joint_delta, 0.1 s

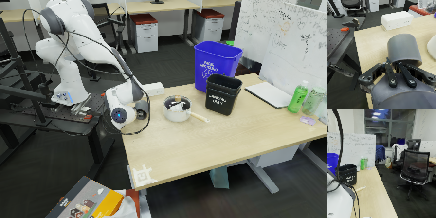R joints -43 37 12 -123 36 115 23, 414 -77 41, -9 79 -60, 99 11 -1, 17. Camera 769 -1012 815, -15 78 -60, 98 19 0

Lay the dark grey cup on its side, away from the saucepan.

R503501502503515505500524
